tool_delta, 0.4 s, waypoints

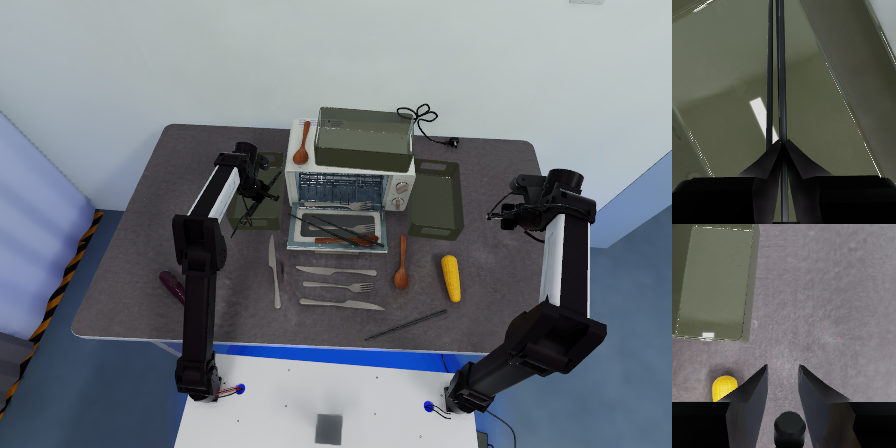R 447 731 463, 2 87 48, 100 0 -6, 24. L -223 908 648, 10 96 28, 90 4 -44, 5. Camera 939, 2 85 52, 100 -2 0

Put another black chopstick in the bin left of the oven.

R500500500500500500501 L500500505500501499495
